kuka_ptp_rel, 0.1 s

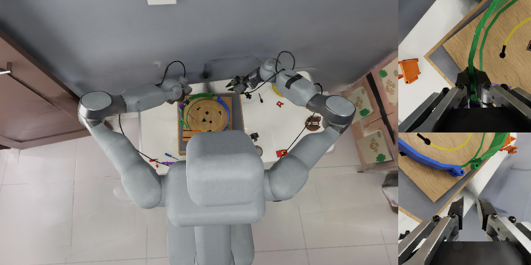R joints 24 40 -76 78 2 28 -38, 577 -144 198, 23 54 -81, 55 61 57, 23. L joints -32 -55 91 -93 -114 40 -20, 520 101 138, 20 -16 -97, -61 -79 1, 6. Camera -43 50 1316, 31 -1 -95, -5 -100 0

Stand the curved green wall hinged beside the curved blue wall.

R: GRIP(24.0)
L: PTP_REL {A1 -1.29, A2 -1.46, A3 2.44, A4 0.74, A5 -0.19, A6 -1.31, A7 1.97}
L: GRIP(0.0)
